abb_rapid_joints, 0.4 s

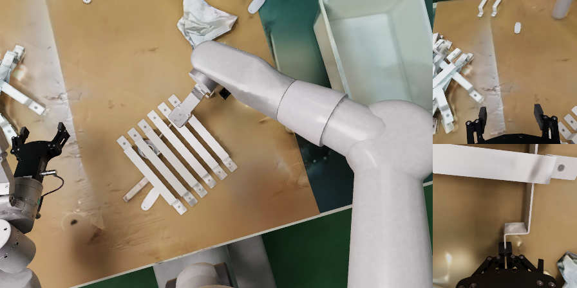R joints 73 25 -107 -63 -3 10 62, 491 -170 28, 5 -7 -100, 84 55 1, 2. L joints 7 20 2 -126 -30 61 11, 458 231 203, 80 -11 -60, -13 -99 0, 71. Camera 300 -80 874, 5 -6 -100, -27 -96 4
T_ROB_R: MoveAbsJ [73.5,24.7,-106.5,-62.8,-3.2,9.9,62.5], vmax, fine, tool0;
T_ROB_R: g_MoveTo 2.0;
T_ROB_L: MoveAbsJ [6.9,20.3,2.4,-125.6,-29.6,61.3,10.8], vmax, fine, tool0;
T_ROB_L: g_MoveTo 70.6;

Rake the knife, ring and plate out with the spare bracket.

T_ROB_R: MoveAbsJ [72.8,22.0,-106.4,-70.7,-3.1,22.5,63.2], vmax, fine, tool0;
T_ROB_R: g_MoveTo 0.0;
